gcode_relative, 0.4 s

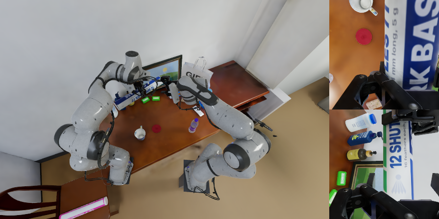R 469 36 470, 27 85 -45, 37 34 86, 89. L 432 174 420, 0 0 -100, 71 70 0, 68. Camera -197 -36 1244, 52 2 -85, 7 -100 2

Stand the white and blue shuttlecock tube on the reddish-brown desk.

T1 G91 G1 X16.1 Y46.1 Z-24.0 A0.0 B0.2 C0.1 S88.6
T2 G91 G1 X0.0 Y0.0 Z0.0 A0.0 B0.0 C0.0 S55.4
